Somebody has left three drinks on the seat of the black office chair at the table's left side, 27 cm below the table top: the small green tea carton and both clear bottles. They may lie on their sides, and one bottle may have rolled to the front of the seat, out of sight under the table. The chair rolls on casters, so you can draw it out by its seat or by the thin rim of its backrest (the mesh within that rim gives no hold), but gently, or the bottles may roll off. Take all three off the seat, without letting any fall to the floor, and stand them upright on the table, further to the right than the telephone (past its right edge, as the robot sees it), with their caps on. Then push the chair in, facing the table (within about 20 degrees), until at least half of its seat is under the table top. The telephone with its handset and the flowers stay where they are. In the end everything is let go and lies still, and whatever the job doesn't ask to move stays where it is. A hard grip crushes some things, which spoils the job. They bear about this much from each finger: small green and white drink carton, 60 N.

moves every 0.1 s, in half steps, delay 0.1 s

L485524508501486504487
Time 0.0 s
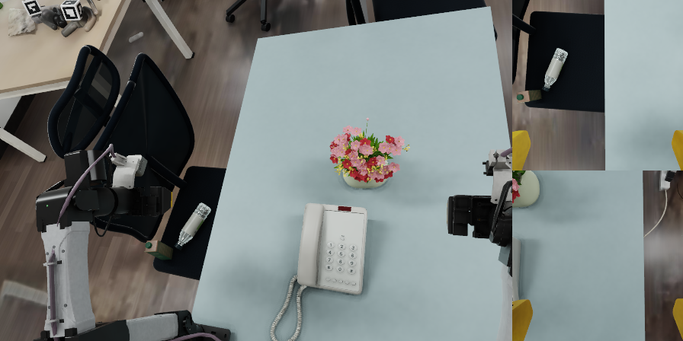C555 R545665310507588546598501482094 L374667343508590544598500481094

L470548516501472506487
L458564518501462510493
L453560512504456512500
L451554511506454511500
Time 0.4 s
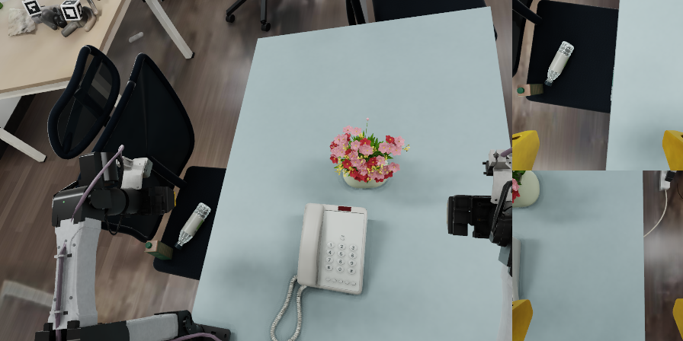C555 R545666310507588546598501482094 L370679347499591542600504495081

L449552511506452511500
L449554513508452511500
L449556513508450513500
L449558511508450513500
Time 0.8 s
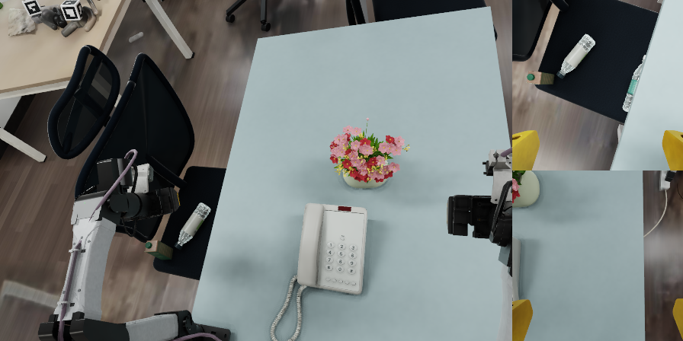C555 R545666310507588546598501482094 L364689349486590542599509514081

L447560511508450513500
L445566513506452513500
L445570513504452514500
L447572511506452515500
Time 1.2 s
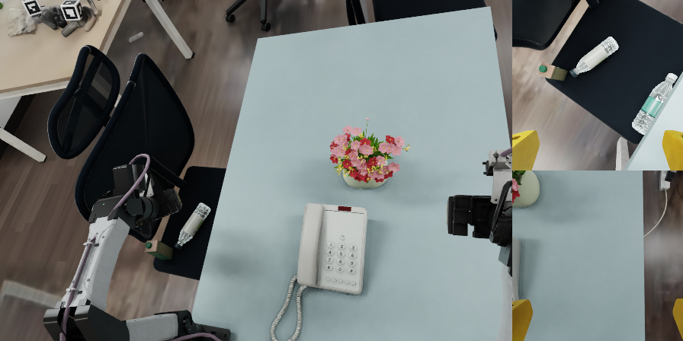C555 R545666310507588546598501482094 L357702353470587539591514538081

L447570509508450515500
L446568507506450515500
L446566507508452515500
L444566507510452517500
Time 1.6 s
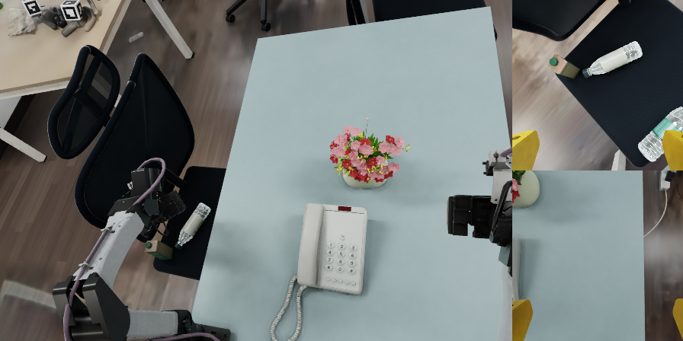C555 R545666310507588546598501482094 L351714355458584534581518555081

L444566503510452517500
L444566501510452517500
L444566501510454517500
L444566501513454519500
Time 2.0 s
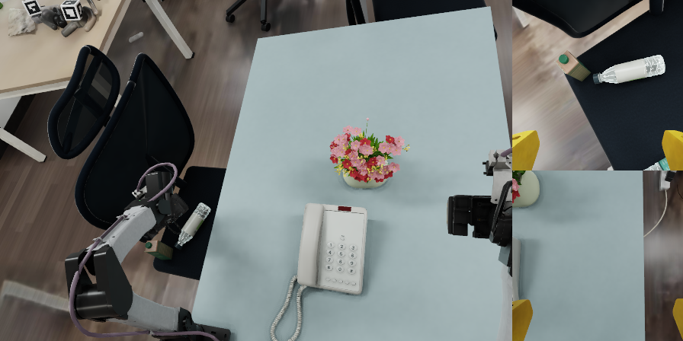C555 R545666310507588546598501482094 L344726358446580527567521572081

L445566499513454519500
L447568497513456519500
L447566497515456520500
L447566497515456522500
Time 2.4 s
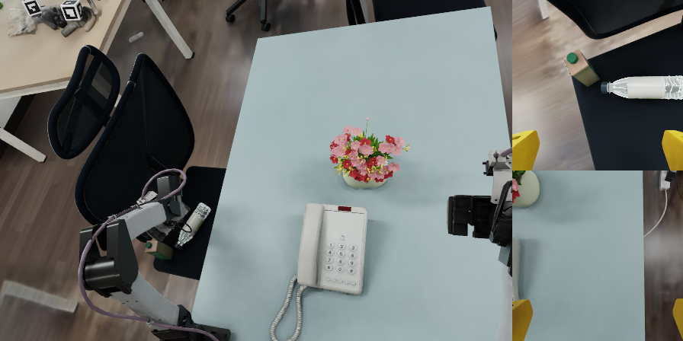C555 R545666310507588546598501482094 L337741359434573518547521586081

L447566497515458522500
L448562503519460524500
L447554513525460525500
L448552517528462527500
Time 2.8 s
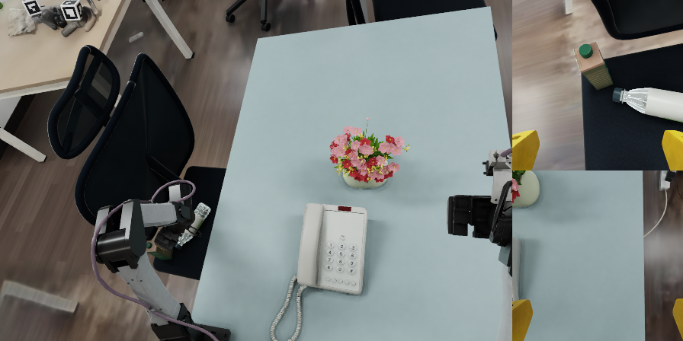C555 R545666310507588546598501482094 L331754357427568508531522593081

L450554517528464529500
L453558510528468531500
L458560506529470533500
L466540504522476527500
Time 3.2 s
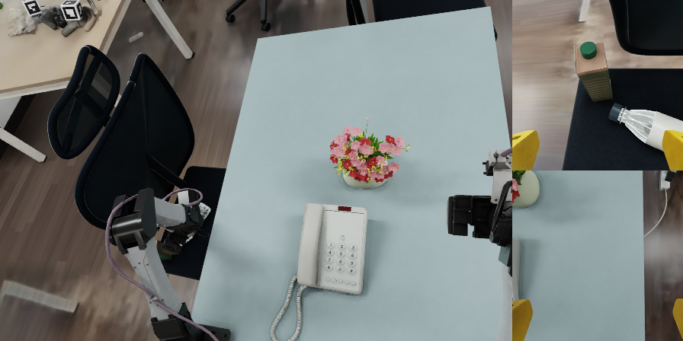C555 R545666310507588546598501482094 L326767358419558504514513598081

L470536502520480528500
L471530508524484529500
L472532504520488528500
L479518497511490521500
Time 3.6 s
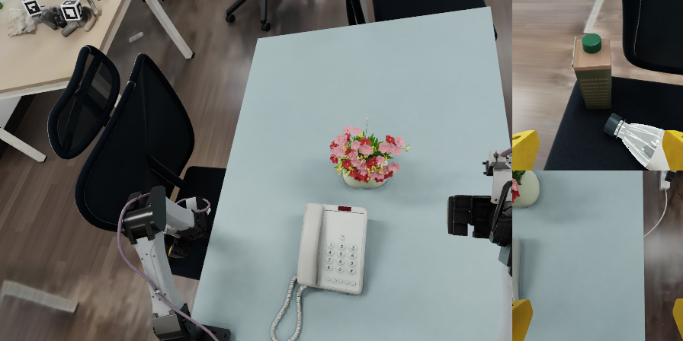C555 R545666310507588546598501482094 L323776358413549503505504600081

L472506500506492513500
L465496511508494511500
L463498511505496509500
L468504504497498506500
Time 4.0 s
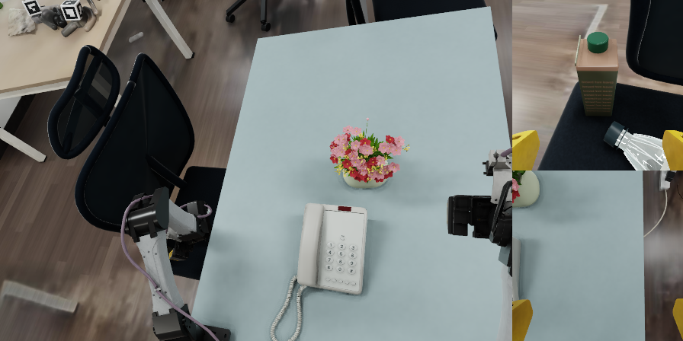C555 R545666310507588546598501482094 L319779357410544502502498600081

L474506503495500507500
L474504505497500506500
L475504507497500504500
L474504505495498505500
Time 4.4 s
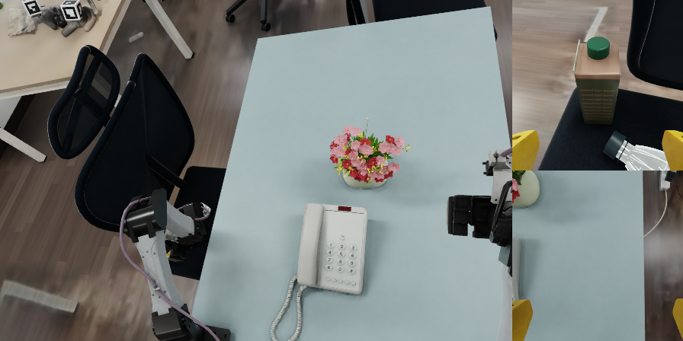C555 R545666310507588546598501482094 L316780357410544502502499600081

L479504507
L485502508
L489500508
L491498507
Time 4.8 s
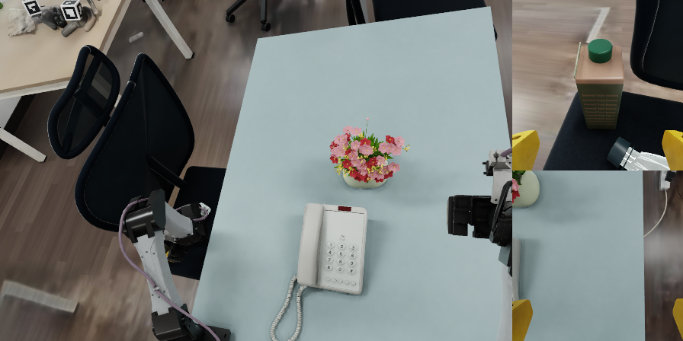C555 R545666310507588546598501482094 L315781357410544501501501600081

L491498507
L493498505
L494498503
L496496501
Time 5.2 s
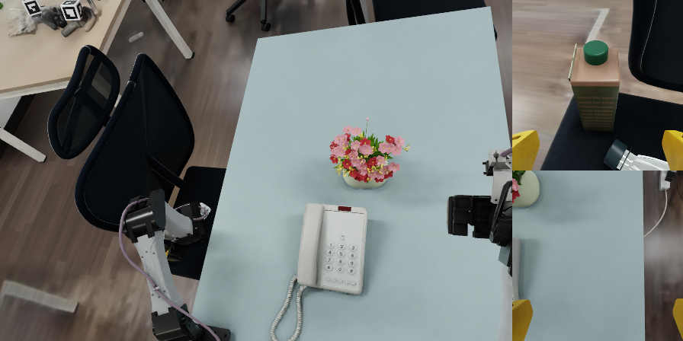C555 R545666310507588546598501482094 L314781358410543501501501600081

hold
hold
hold
hold
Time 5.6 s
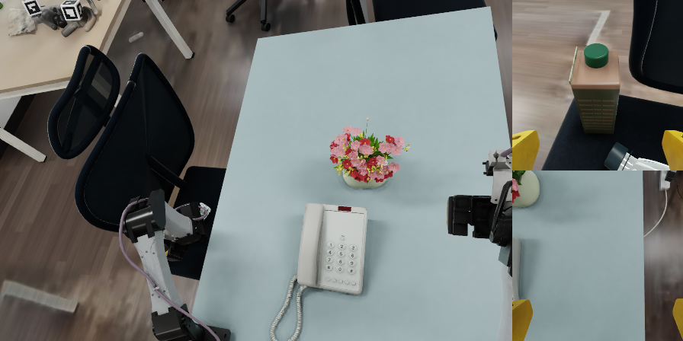C555 R545666310507588546598501482094 L314781357409542501501501600081

hold
hold
hold
hold
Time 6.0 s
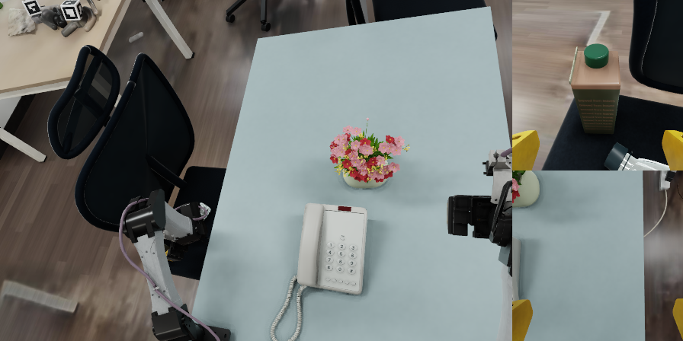C555 R545666310507588546598501482094 L314780357409542500501501600081

hold
L471510498
L445520493
L433530485496502497500
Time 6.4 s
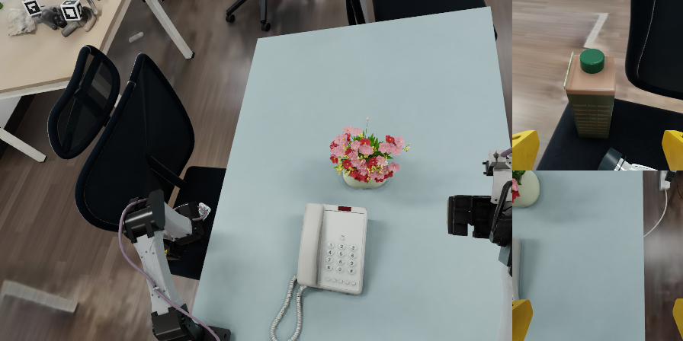C555 R545666310507588546598501482094 L311780359408540502500496600081

L443538483487504494500
L459536495487508494500
L469530508491510493500
L477526507491510493500
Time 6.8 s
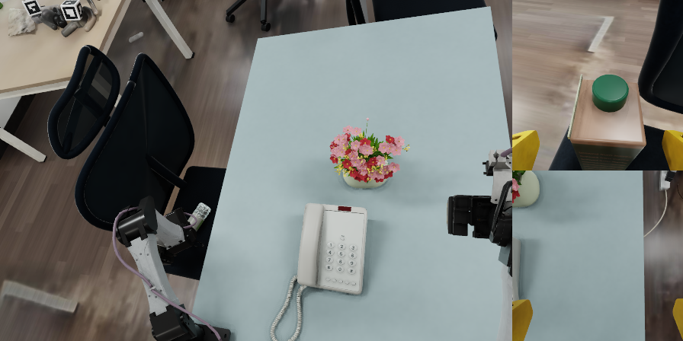C555 R545666310507588546598501482094 L300784356408540499498497600081

L481524507493508493500
L485522506495508495500
L487520508497506494500
L489520506497506494500
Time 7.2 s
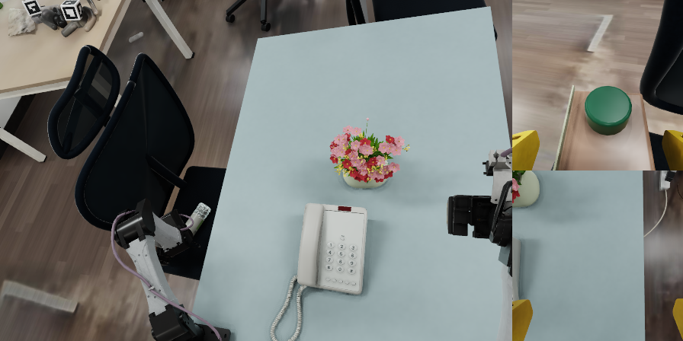C555 R545666310507588546598501482094 L296786356408540499499499600081

L489518506497506494500
L489518506497506496500
L495516505497506496500
L499514506497506496500
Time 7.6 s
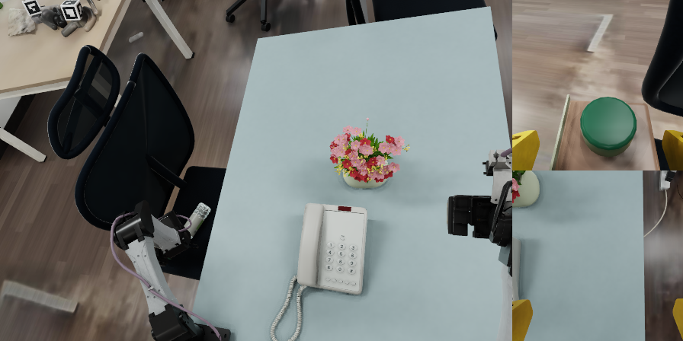C555 R545666310507588546598501482094 L293787356408540500499500600081

L503512506499504494500
L503510508499504496500
L503510506499504496500
L504510503499504496500
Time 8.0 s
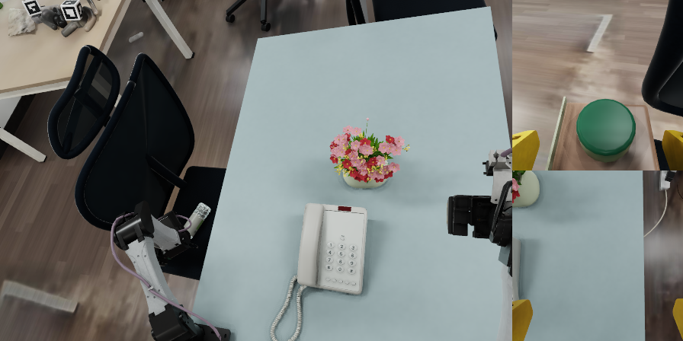C555 R545666310507588546598501482094 L293788356409540500500500600081

L504510501
L504508501
L502504502
hold
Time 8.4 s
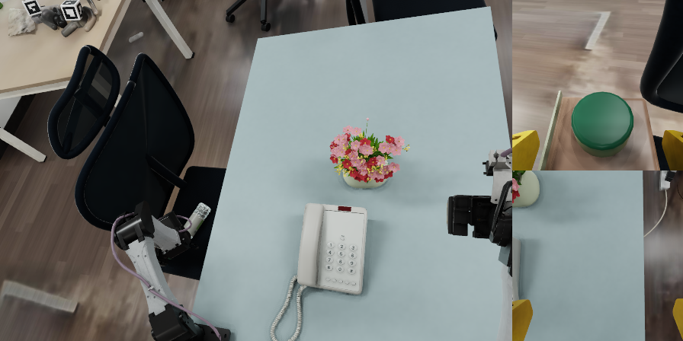C555 R545666310507588546598501482094 L293789356409542501501500600081

hold
L500500500500500500494
L500500500500500500494
L500500500500500500488
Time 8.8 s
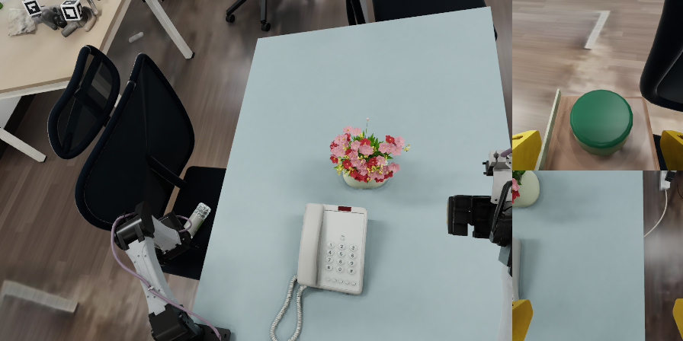C555 R545666310507588546598501482094 L293789357409542501501500600076

L500500500500500500488
L500500500500500500488
L500500500500500500488
L500500500500500500488
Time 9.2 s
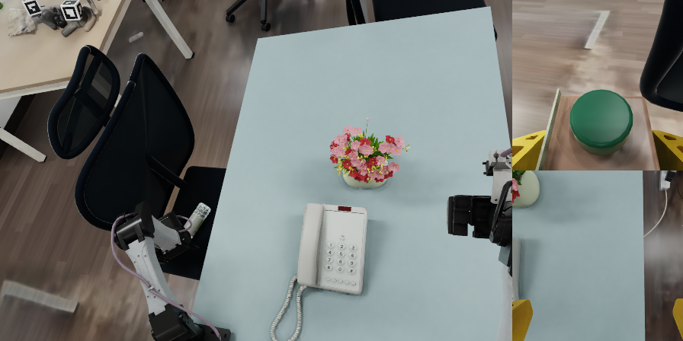C555 R545666310507588546598501482094 L293789357409542501501500600057

L500500500500500500488
L500500500500500500488
L500500500500500500488
L500500500500500500488
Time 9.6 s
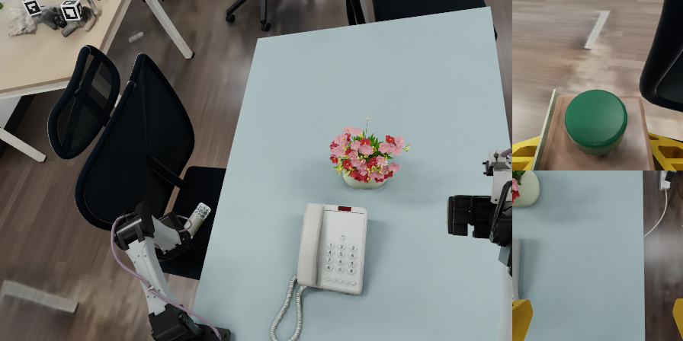C555 R545666310507588546598501482094 L293789357409542501501500600043

L500500500500500500488
L500500500500500500488
L500500500500500500494
L500500500500500500494
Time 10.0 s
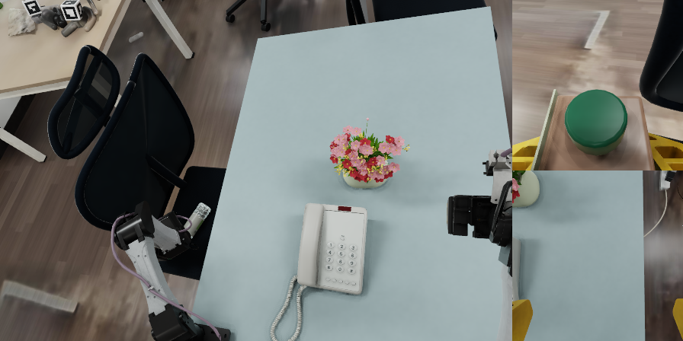C555 R545666310507588546598501482094 L293789357409542501502500600041

L500500500500500500494
L500500500500500500504
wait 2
L500478500
L500456500
L512426498
L522396499502502500500
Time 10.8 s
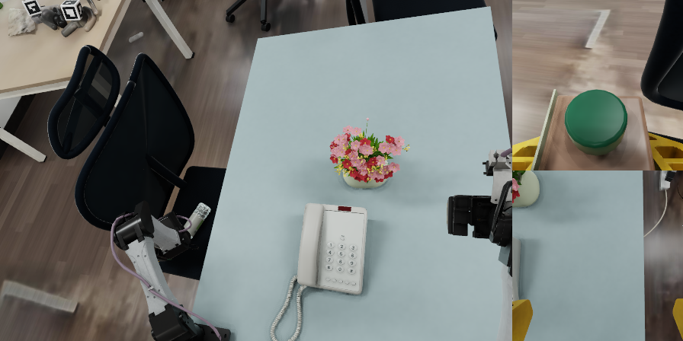C555 R545666310507588546598501482094 L294788355410544500502503600042

L546368514508506503500
L570354527513512506500
L593356532515518504500
L598364523513520504500
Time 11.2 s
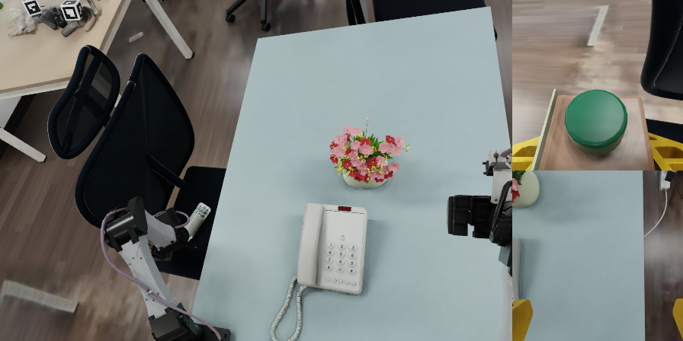C555 R545666310507588546598501482094 L303774354412547504508507599042

L595368516513520504500
L593368516512522502500
L597370515512524502500
L597372515514526502500
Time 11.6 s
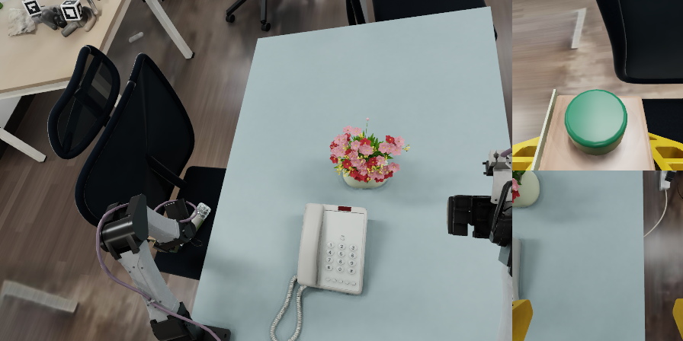C555 R545666310507588546598501482094 L320757356414549516524509597042

L601376513514528502500
L602382509514530502500
L604386506514532502500
L605388502514532500500
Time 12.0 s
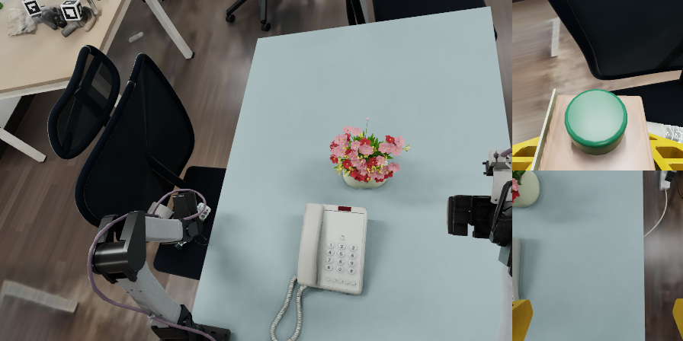C555 R545666310507588546598501482094 L340738359420549535544508589042

L568420499514520500500
L532450500514508500500
L505480493510500501500
L499486490508498501500
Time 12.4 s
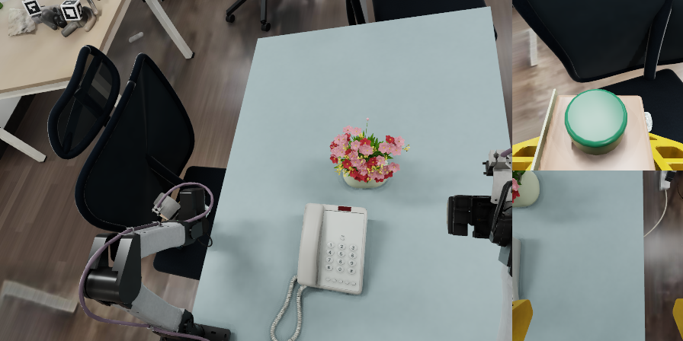C555 R545666310507588546598501482094 L349730360424548544553506585042

L499486490508496501500
L499484492508496501500
L497482494508496501500
L497484496506498501500
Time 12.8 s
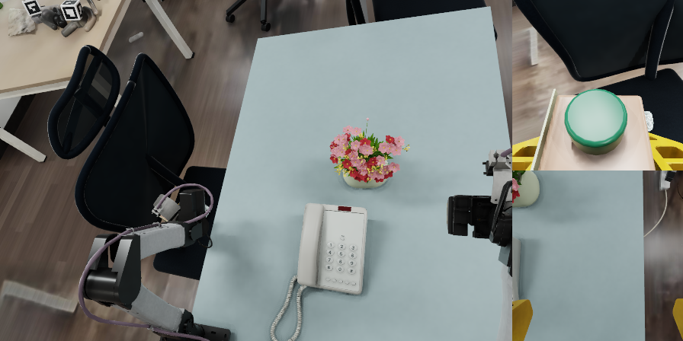C555 R545666310507588546598501482094 L349729359424548544552504585042

L497490496
L500496498
hold
hold
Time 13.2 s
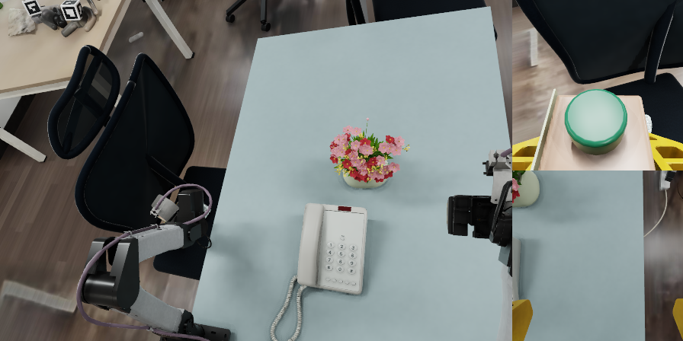C555 R545666310507588546598501482094 L348728359423547544552504586042

hold
hold
L540470501500514500500
L577442500502528500500
L605418502506538499500
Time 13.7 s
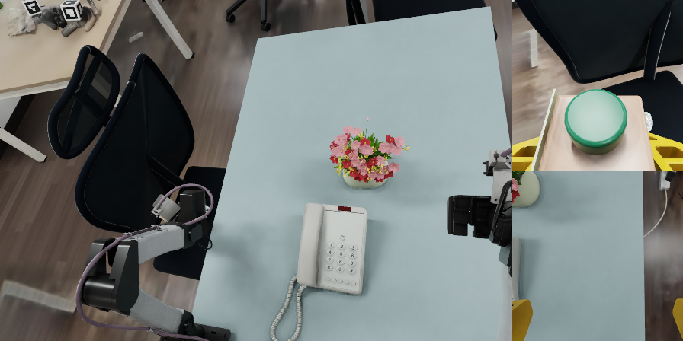C555 R545666310507588546598501482094 L352726358425547547555505583042

L611416501506540499500
L599434499502534500500
L588440507504530497500
L582442511506526497500
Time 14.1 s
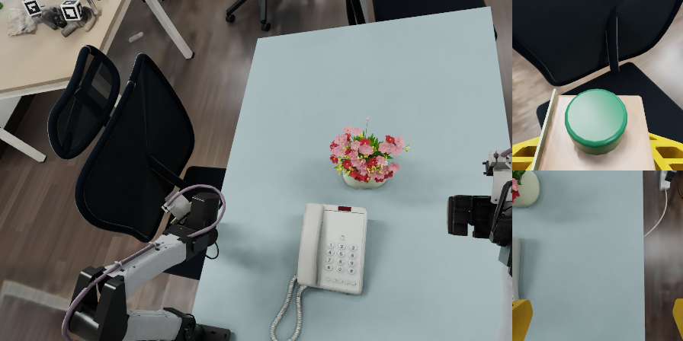C555 R545666310507588546598501482094 L371714355439547564574505567042

L582442511505526495500
L582446509505524495500
L584446509507524495500
L588448507507524493500
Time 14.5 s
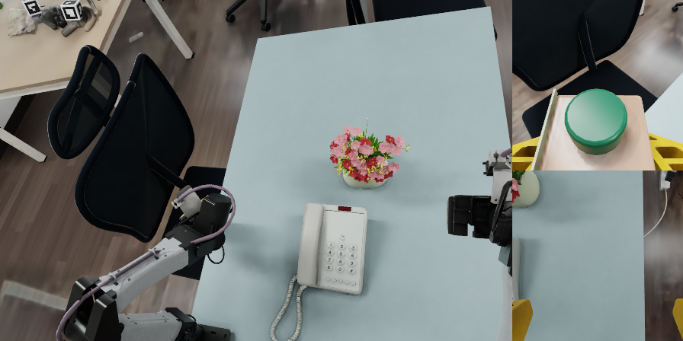C555 R545666310507588546598501482094 L382709355448547572582505556042

L587448505505524493500
L587448503505522493500
L589450500505522491500
L589452500505522491500
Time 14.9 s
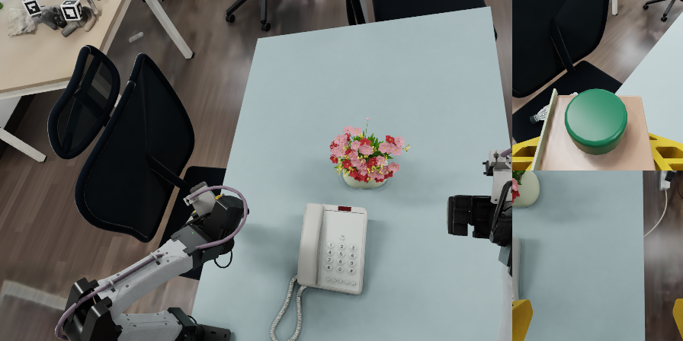C555 R545666310507588546598501482094 L398703353461547579591504542042

L589458498505522493500
L591462498503522494500
L590466496501522496500
L592470496500520498500
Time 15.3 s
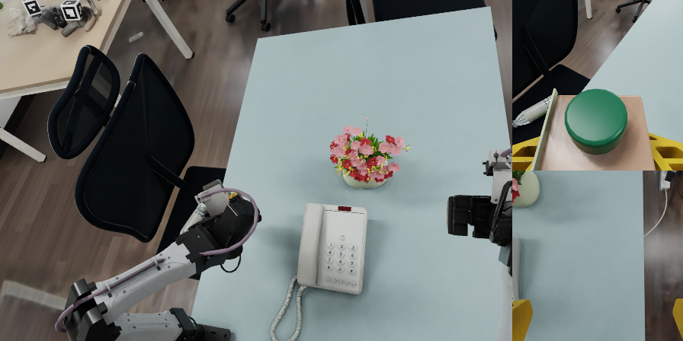C555 R545666310507588546598501482094 L411697351474546585596500529042

L594474494498520498500
L592476496500520498500
L592476494499520496500
L594478492500520498500
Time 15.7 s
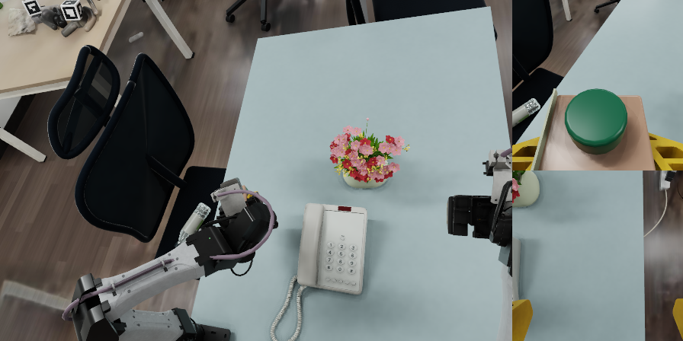C555 R545666310507588546598501482094 L425693348484546587598499518042

L596478491498520498500
L597482489498520500500
L597484489498520500500
L595488489496520501500
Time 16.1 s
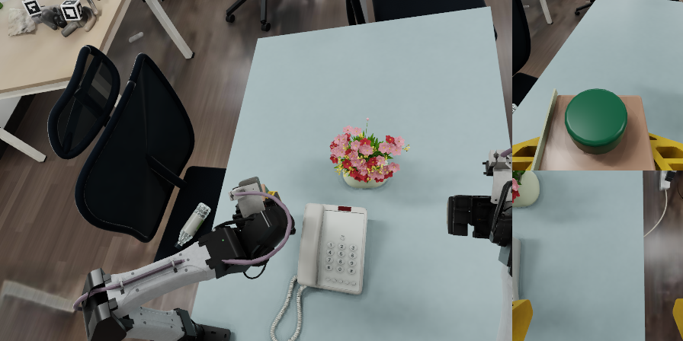C555 R545666310507588546598501482094 L439689345494545589600498508042

L595492489496518501500
L599494487496520501500
L599498485496520501500
L601500485496520503500
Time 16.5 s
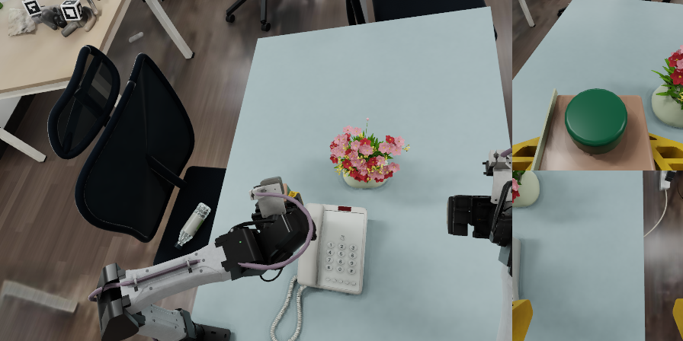C555 R545666310507588546598501482094 L451688343501545589600497500042

L603502486496520503500
L601504487496520503500
L601510485496520503500
L603510486496520503500
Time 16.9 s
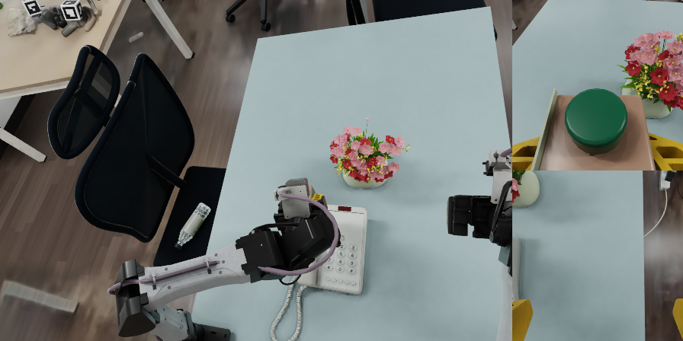C555 R545666310507588546598501482094 L467688339510546588599497490042

L603512486496520503500
L605514486496520503500
L605516486498520502500
L605518488498518500500
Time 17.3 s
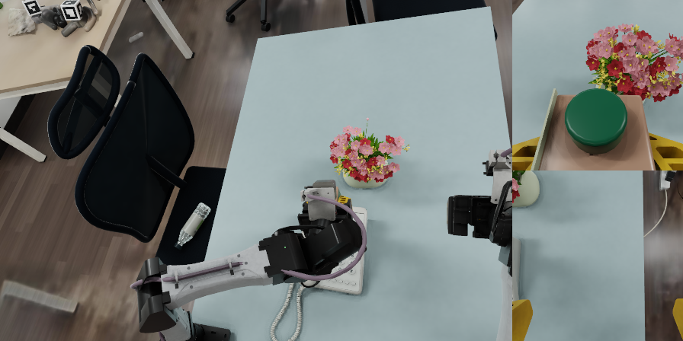C555 R545666310507588546598501482094 L479689337516546587599497483042

L603524488498518502500
L606530490498518502500
L602532493500520502500
L600538495500520502500
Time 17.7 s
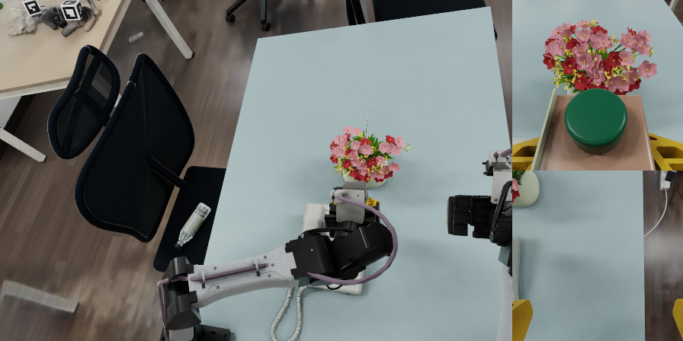C555 R545666310507588546598501482094 L493691335522545586597496477042

L599544499501518506500
L597546501501518506500
L593558504503518506500
L588564507503518506500
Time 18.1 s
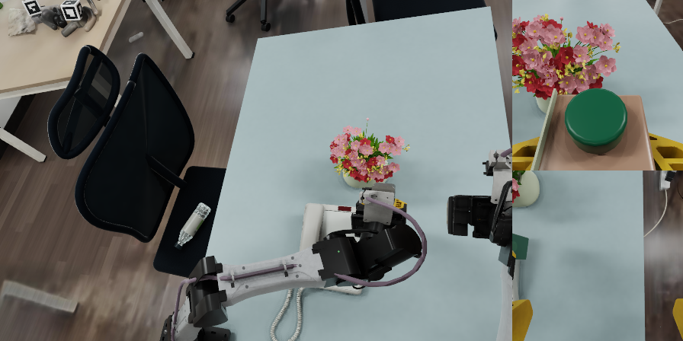C555 R545666310507588546598501482094 L508698335529543586595497470042

L582568507503516506500
L570574507503516506500
L557574507501514506500
L543562504501512506500
